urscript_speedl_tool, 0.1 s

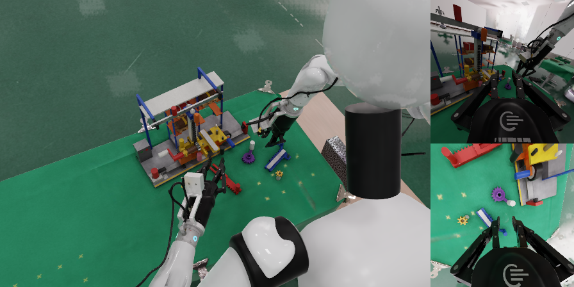R 182 1114 791, -21 97 15, -31 -21 93, 34. L -1 981 619, 28 10 95, 94 -25 -25, 36. Camera 1196, 0 82 57, 100 0 0

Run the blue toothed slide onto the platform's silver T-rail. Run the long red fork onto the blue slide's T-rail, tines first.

speedl(in_tool([-0.064, 0.009, 0.007, 0.03, 0.01, -0.49]), a=5) # right
rq_move(166) # right
speedl(in_tool([-0.079, -0.015, -0.017, 0.19, -0.07, 0.13]), a=5) # left
rq_move(162) # left
